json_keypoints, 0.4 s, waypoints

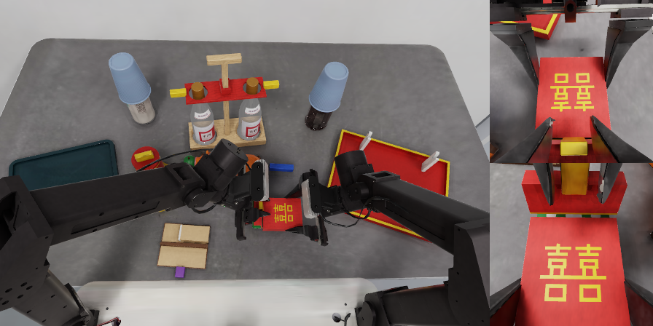R 227 -141 47, 0 71 -70, 100 0 0, 76. L 227 -77 90, 0 -69 -73, -100 2 -2, 30. Camera -2 -12 747, 46 -3 -89, -1 -100 3
{"right": {"points": [227.0, -226.8, 131.1, 179.2, -141.4, 46.9, 274.9, -141.2, 47.1]}, "left": {"points": [227.1, 5.1, 177.7, 201.9, -76.8, 90.1, 251.8, -77.8, 90.8]}}

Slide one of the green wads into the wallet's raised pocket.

{"right": {"points": [227.9, -228.6, 130.2, 199.7, -144.4, 45.0, 254.4, -143.9, 45.0]}, "left": {"points": [212.8, 63.1, 152.1, 186.2, -36.1, 84.9, 237.1, -36.9, 85.2]}}
